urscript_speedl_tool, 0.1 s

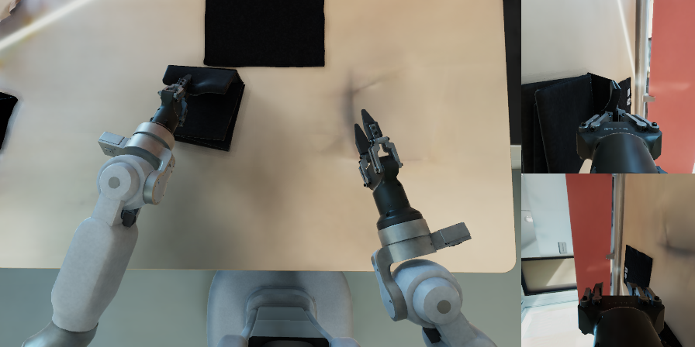R 162 588 162, -23 22 95, 1 97 -22, 50. L -182 721 301, 20 50 84, 6 -86 50, 11. Camera 826, -3 99 12, 100 3 0

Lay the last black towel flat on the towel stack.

speedl(in_tool([0.000, 0.000, 0.000, 0.00, 0.00, 0.00]), a=5) # right
rq_move(129) # right
speedl(in_tool([-0.004, -0.076, -0.087, 0.22, 0.02, -0.03]), a=5) # left
rq_move(255) # left
